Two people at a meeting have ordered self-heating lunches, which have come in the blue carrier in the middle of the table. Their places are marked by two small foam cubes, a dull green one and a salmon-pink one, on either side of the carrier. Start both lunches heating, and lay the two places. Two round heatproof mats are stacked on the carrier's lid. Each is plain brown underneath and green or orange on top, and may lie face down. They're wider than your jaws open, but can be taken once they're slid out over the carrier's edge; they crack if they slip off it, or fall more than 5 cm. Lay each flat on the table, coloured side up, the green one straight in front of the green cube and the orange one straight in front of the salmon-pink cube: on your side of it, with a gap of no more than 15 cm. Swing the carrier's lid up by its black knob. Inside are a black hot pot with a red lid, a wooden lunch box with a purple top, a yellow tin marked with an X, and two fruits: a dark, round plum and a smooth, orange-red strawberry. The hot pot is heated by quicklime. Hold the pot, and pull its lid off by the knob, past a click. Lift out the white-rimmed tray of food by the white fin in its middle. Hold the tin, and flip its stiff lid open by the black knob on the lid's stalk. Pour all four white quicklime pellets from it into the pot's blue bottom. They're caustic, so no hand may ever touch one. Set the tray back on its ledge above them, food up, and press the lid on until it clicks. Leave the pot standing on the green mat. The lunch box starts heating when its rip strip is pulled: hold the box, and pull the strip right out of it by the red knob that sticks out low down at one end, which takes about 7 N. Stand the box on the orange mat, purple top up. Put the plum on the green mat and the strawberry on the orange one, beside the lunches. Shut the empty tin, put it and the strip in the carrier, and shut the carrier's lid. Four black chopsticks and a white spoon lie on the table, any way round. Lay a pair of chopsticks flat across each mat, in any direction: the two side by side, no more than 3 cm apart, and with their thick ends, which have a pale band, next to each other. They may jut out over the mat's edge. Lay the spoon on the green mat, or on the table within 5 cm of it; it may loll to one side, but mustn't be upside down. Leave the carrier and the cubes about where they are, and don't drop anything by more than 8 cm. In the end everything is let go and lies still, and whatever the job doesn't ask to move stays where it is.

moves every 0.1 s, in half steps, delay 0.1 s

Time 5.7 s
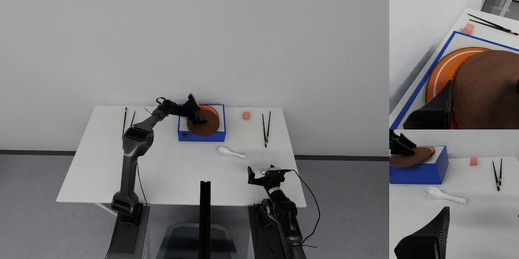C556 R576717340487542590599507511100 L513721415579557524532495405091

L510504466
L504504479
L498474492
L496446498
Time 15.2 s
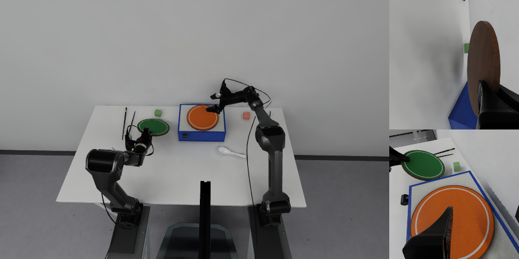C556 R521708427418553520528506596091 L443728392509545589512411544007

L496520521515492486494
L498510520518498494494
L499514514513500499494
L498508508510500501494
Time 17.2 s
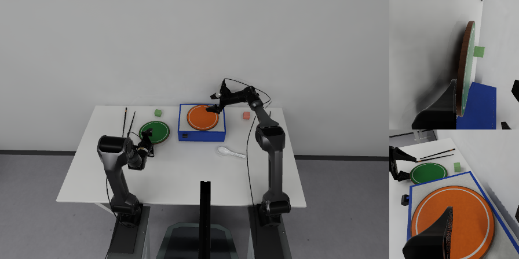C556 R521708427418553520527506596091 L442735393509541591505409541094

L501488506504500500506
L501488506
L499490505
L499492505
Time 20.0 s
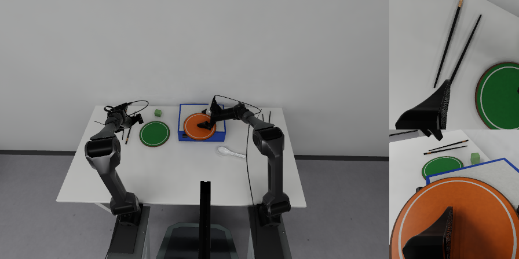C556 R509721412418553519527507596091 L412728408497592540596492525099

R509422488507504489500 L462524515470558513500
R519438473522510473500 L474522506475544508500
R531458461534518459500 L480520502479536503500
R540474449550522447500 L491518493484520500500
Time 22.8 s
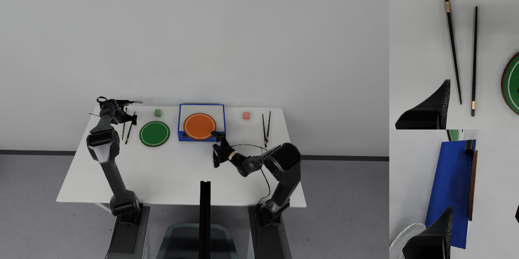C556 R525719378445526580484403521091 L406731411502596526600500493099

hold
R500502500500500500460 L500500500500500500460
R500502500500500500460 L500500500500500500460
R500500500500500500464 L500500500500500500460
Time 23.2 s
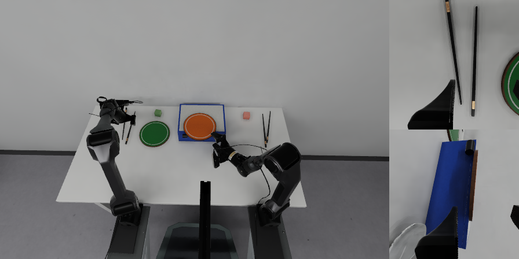C556 R525719378445526580484403521057 L406731411502596526600500493066

R500500500500500500483 L500500500500500500460
R500500500500500500493 L500500500500500500465
L500500500500500500481
L500500500500500500495
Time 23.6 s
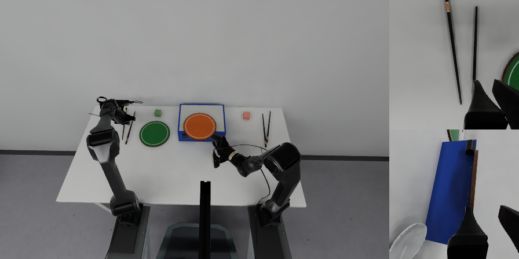C556 R525719378445526580484403521040 L406731411502596526600500493019

hold
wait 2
R480508526 L500528504
R461514553 L501558509
R451516566 L500570512
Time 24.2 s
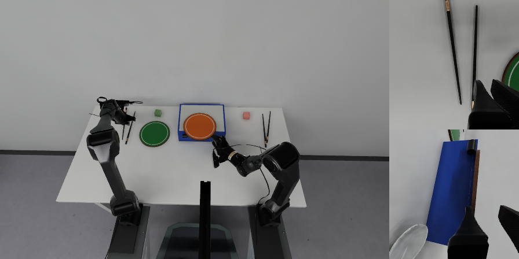C556 R523721381445526579484404521040 L406735411502597526600499493019

R452516565 L499566514501498502500
R468512540 L500548516
R483506519 L498536517
R492502507 L500530516
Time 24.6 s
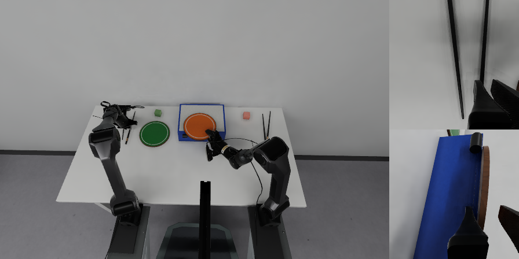C556 R518723389445526580484403521040 L405744412502597524600499495019

R494500506 L503530517
R493498504 L504520514
R495498503 L504512511
R497498502 L504502511
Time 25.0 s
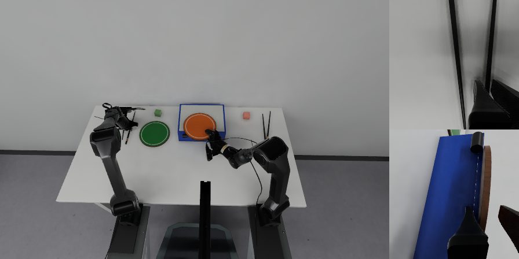C556 R518723389445526579484404521040 L405748412502597524600499495019

L503500510
L503500510
L503500510
L502500508
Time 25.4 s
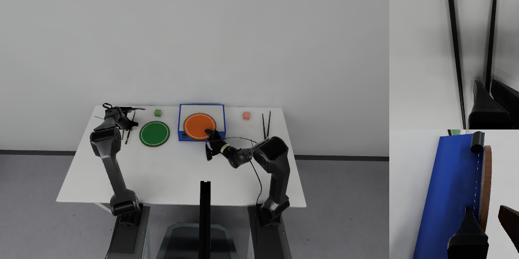C556 R517723390445527579484404521040 L406748413502597525600499495019

L501500506
L500500504
hold
hold
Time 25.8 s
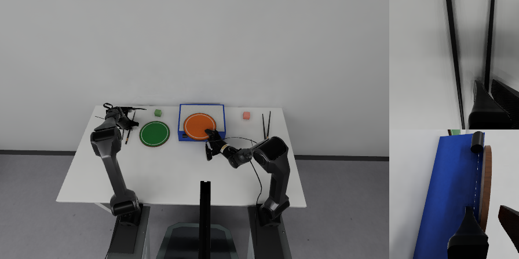C556 R517723390445527579484404521040 L406748413502597526600500495019

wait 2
R500500500500500500460 L498500501500502500481
R500500500500500500460 L498500501500502500481
R500500500500500500475 L499500498500502500494
R500502500499500498490
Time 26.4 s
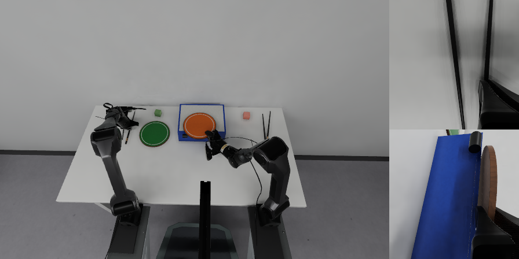C556 R517719391445521581487402517008 L406748414502597526600500494005

R503526494491500493493
R503526494491500493493
R503524494491500493493
R505494493494500494493 L504468495499504498496
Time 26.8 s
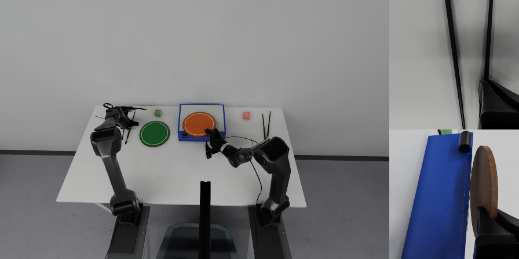C556 R517719391445521581487402517007 L406748414502597526600500494005

R507462491495500496493 L508434493499508498496
R515440489 L525430483500534500496
R521422492500502500493 L542438477500556500496
R562430499505510501494 L555462470501576502496
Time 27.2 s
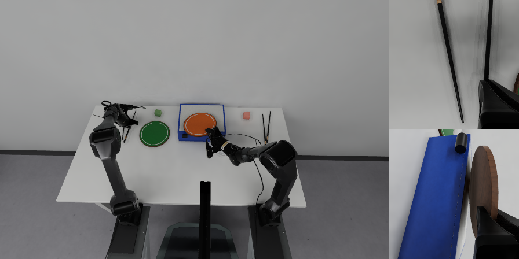C556 R518715389446529579482404523007 L408740412505596526598500479005

R599436507509518504494 L564482463498586501496
R633448510512526505494 L571492459497592499496
R643452511515530505494 L572492458497594499496
R646454512517532506494 L572490458497594499496
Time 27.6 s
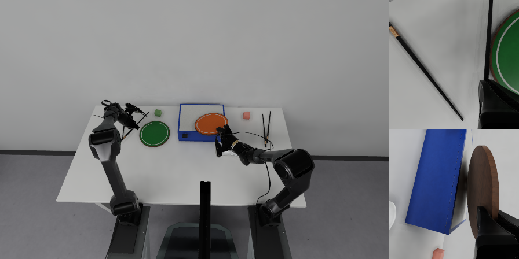C556 R537712388457533584483406528007 L417738408516596521577501436005

R647456514519534505494 L572490458497594499496
R647468514516534504494 L570488457497594499496
R645480515514534504494 L570490454497594499496
R624512511504528502494 L567490456497592499496
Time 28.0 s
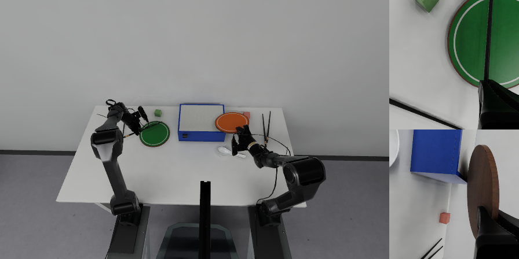C556 R562712390476533591488406531007 L428738402524597509535500406005

R605546506494524501494 L565488457497590499496
R567558507494514501494 L557494462497578499496
R539554512499508503494 L546500468498570501496
R516530519512502505494 L529524478498548501496
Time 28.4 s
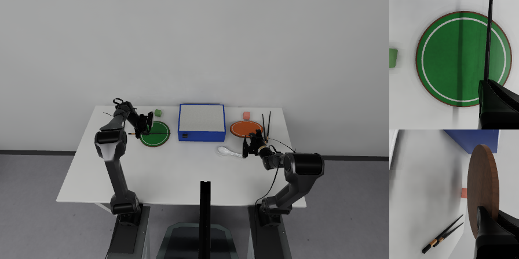C556 R577729388487547587492412547007 L437738397527596498490501400005

R505514520521500504494 L516546484498530501496
R501506518522498501494 L507550489496514500496
R502512511516498500494 L502546492497506502496
R501506506512500500494 L501528495
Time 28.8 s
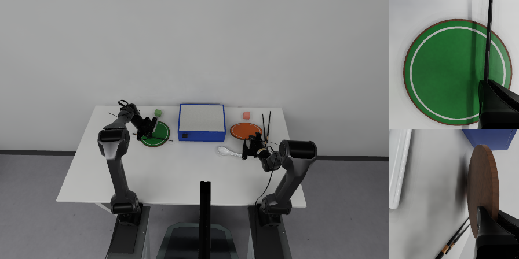C556 R577733390486542590492409541007 L439744396526596495478500402005

R502500503507500500494 L503514494
R503496501 L503506494
R503496501 L505502493
R504496500 L505502493
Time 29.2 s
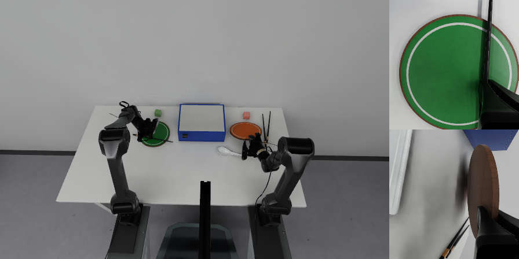C556 R577733390486540590492409540007 L439746396526597495478501402005

R504496500 L502502492
R503496501 L500502493
R503496501 L500502496
R504496502
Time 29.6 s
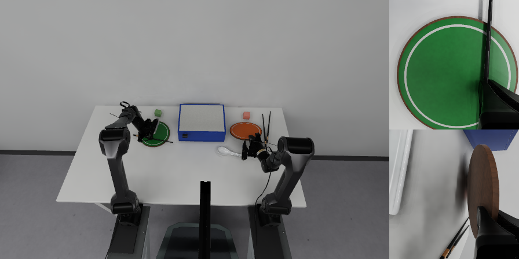C556 R577734390486540591492408539007 L439746395526596494478500403005

R504494502
R503494501
R501496502
hold
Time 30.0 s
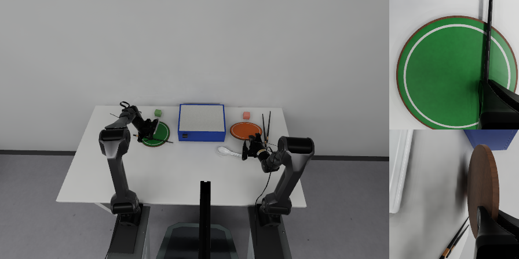C556 R577734390486540591492408539007 L439746395525597494478500403005

R501496502
R500496500502500499540 L500500500499500498514
R500496500502500499540 L500500500499500498510
R498496501502500499540 L500498500500500500506
R497490506504500500540
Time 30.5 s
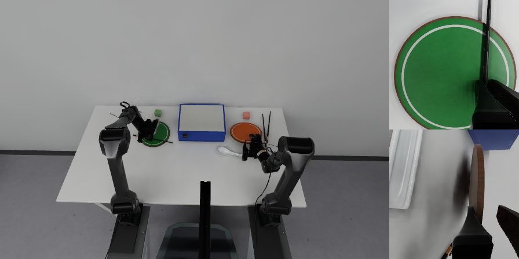C556 R577735389486541590492409541049 L440746395526596493477499403015

R497490506505500501540
R496490505503500501535
R496492505503500501519
R499492505503500501506
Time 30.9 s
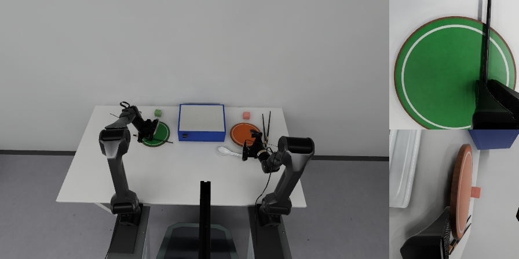C556 R578735390487541590492409541099 L440746395526596493477499403015

R499492505
R498494504
R498494504
R498500501493500500500 L498492504
R502504499482500497500 L497486502
R503514494467500496500 L494468501
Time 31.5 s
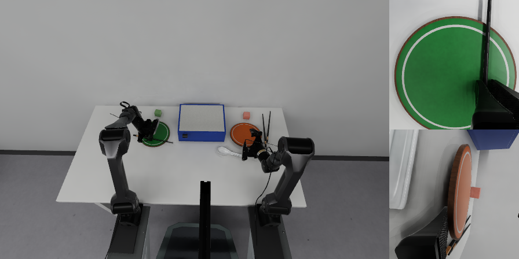C556 R578734390487543589491410542099 L440746395526596493477499403015

R502526487455500494500 L491454501
R503528473458500495500 L495430499503490505500
R503526461462498494500 L500416496504478514500
R505518446477498497500 L522430490503456526500
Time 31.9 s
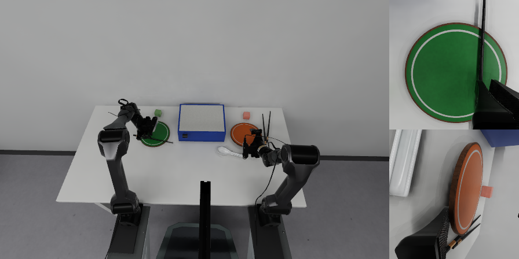C556 R579736387489561579490420560099 L439737395524597495481500402015

R507510436487498498500 L541450483502442536500
R503482450493498500500 L557472478507432535500
R504458467493500500500 L560482479514426536500
R516456500483520510500 L559482482526424529500
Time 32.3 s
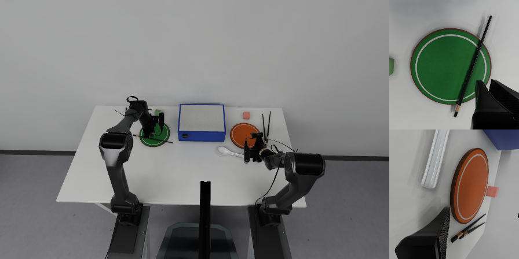C556 R578732381488562577489422561099 L448730391504600501513500401015

R533466520474540520500 L558480484533426525500
R545488536466560529500 L559478486539428514500
R547504540465570535500 L560476488544430509500
R545518541466572536500 L562476487549434497500
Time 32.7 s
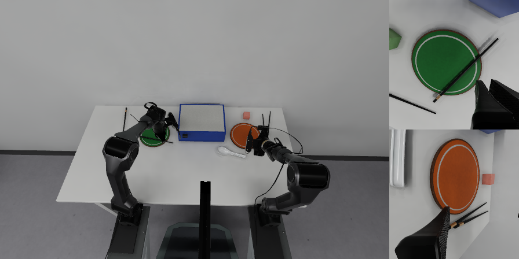C556 R584726388499570571516430570099 L458727387487598517548521415015

R546526538465574539500 L565476488552436490500
R544528535466576541500 L567476488553440480500
R541526534468578540500 L569476487554442473500
R541526534469578542500 L569474487552444462500
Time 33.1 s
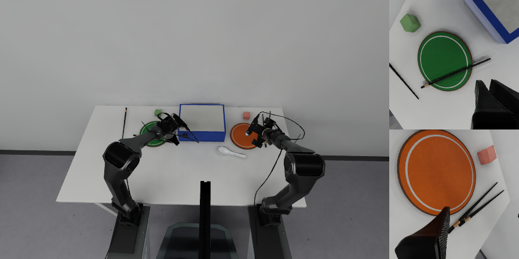C556 R590727396509581558558449563099 L468724384482591538574538444015

R540526532470578541500 L571474486550448455500
R542524531471578542500 L571474486546452448500
R543524530471578542500 L570476485543456442500
R541524527473574541500 L562478487535462445500
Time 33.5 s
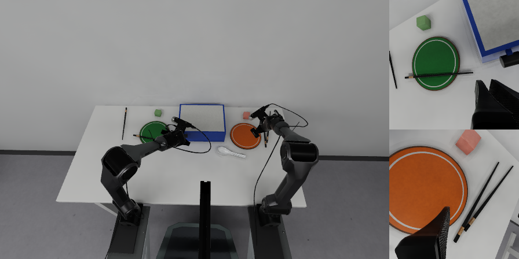C556 R596728404511590543588472537099 L479721381489582556593528478014

R537524524475570540500 L556480488527468447500
R532522519476560535500 L543482491519476457500
R527520514479552531500 L537486492514482464500
R520518507482540525500 L523490496509492476500
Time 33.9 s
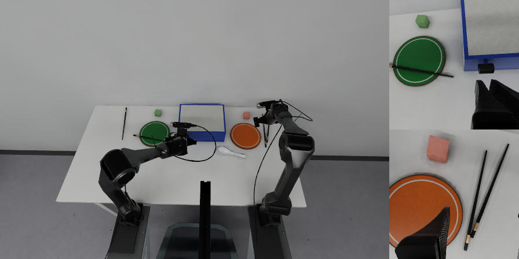C556 R600730410506595531600492505099 L486718379497576565600507496014

R517516502486532520500 L512494497506498487500
R511516496488520512500 L506496499503500494500
R508514490490510506500 L506498499
R506514490492504502500 L506498499
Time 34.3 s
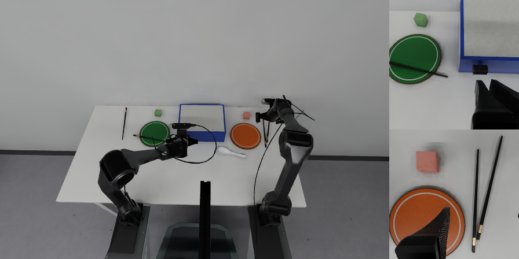C556 R602730412503596527600499493099 L487718379499574567600502499014

R505514488492502502500 L506498499
R506514490494502501500 L504498500
R506514490494502501500
R506512490
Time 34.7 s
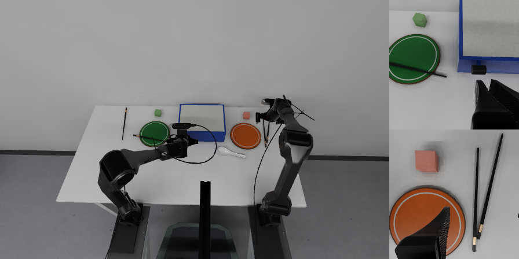C556 R602731412502596526600500492099 L488718379500574567600501498014

R502508492
R501504495
R500504496
R501504497
